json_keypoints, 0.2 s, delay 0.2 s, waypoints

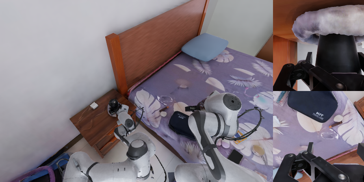R 346 -361 401, 47 1 -88, 3 100 2, 89. L 635 214 53, 78 45 -44, -49 87 1, 89. Camera -106 -4 1115, 66 0 -75, -2 -100 -2
{"right": {"points": [289.5, -361.5, 507.0, 344.1, -415.0, 399.8, 346.9, -306.4, 402.1]}, "left": {"points": [541.3, 160.2, 105.8, 607.9, 261.1, 53.5, 661.5, 166.5, 52.2]}}

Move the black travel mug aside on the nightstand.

{"left": {"points": [541.6, 163.6, 103.1, 606.1, 264.3, 47.9, 661.1, 170.4, 48.2]}}
